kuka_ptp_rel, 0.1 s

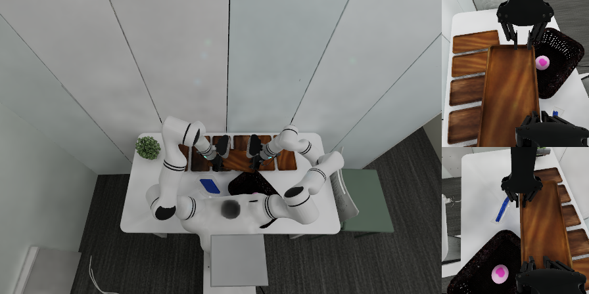R joints 46 80 -96 -118 -95 -105 170, 262 -117 258, 6 34 -94, 99 -17 0, 17. L joints -137 -78 55 -103 126 40 -51, 259 31 230, -6 -34 -94, -98 18 0, 6. Camera -186 23 1305, 46 1 -89, -1 -100 -2

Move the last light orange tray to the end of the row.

R: PTP_REL {A1 -0.02, A2 -0.02, A3 -0.05, A4 -0.01, A5 0.00, A6 0.03, A7 -0.02}
R: GRIP(17.6)
L: PTP_REL {A1 -1.07, A2 -1.94, A3 -0.27, A4 2.33, A5 -0.26, A6 0.85, A7 -3.10}
L: GRIP(0.0)
